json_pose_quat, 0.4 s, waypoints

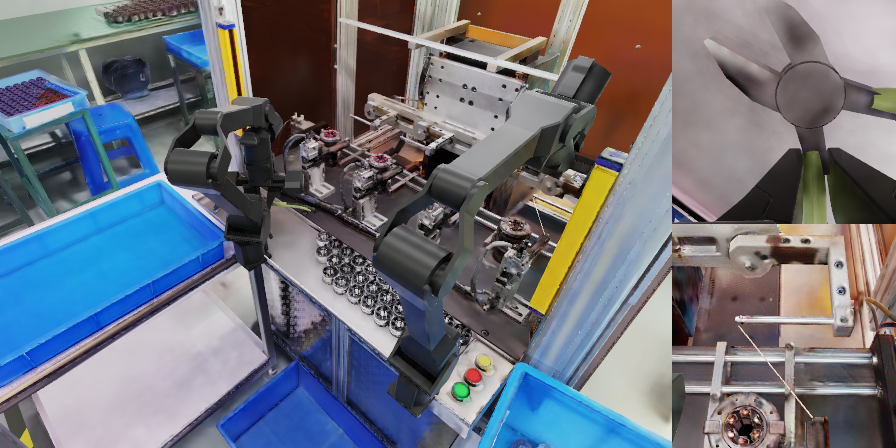R 355 -220 395, 76 2 -65, 2 -100 0, 86. L 92 287 179, -1 0 -100, 72 -69 -1, 7. Camera -338 -377 785, 54 54 -65, 71 -71 0
{"right": {"position": [0.355, -0.220, 0.395], "rotation": [0.006, -0.909, -0.008, -0.416], "gripper": 0.086}, "left": {"position": [0.092, 0.287, 0.179], "rotation": [0.002, -0.920, -0.392, 0.005], "gripper": 0.007}}

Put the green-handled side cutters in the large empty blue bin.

{"right": {"position": [0.355, -0.220, 0.396]}, "left": {"position": [0.042, 0.396, 0.180], "rotation": [0.001, -0.788, -0.616, 0.002], "gripper": 0.000}}
